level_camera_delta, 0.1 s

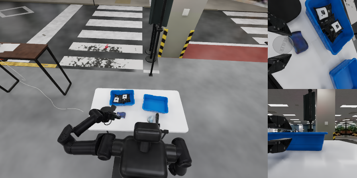R 317 1217 568, 16 0 99, 0 100 0, 26. L -151 1148 518, 27 86 43, 84 0 -54, 56. Camera 1285, 2 79 62, 100 -3 0

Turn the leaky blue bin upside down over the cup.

R502499501500500500499 L500500500500500500459
